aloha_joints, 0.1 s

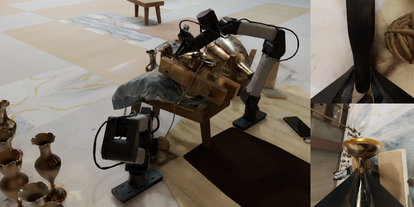R joints 58 72 85 -41 -5 62, 185 -21 381, 38 79 -47, 20 -57 -79, 17. L joints -51 41 15 -43 2 -11, 93 225 21, 20 -31 -93, -66 -75 10, 34. Camera -745 899 851, 67 -57 -47, -65 -76 0
[-0.896, 0.721, 0.263, -0.742, 0.032, -0.197, 0.35, 1.019, 1.257, 1.478, -0.714, -0.091, 1.074, 0.17]

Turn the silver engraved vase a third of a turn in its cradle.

[-0.537, 0.698, 0.291, -0.843, 0.204, 0.254, 0.00, 0.955, 1.145, 1.256, -0.417, -0.278, 1.137, 0.00]
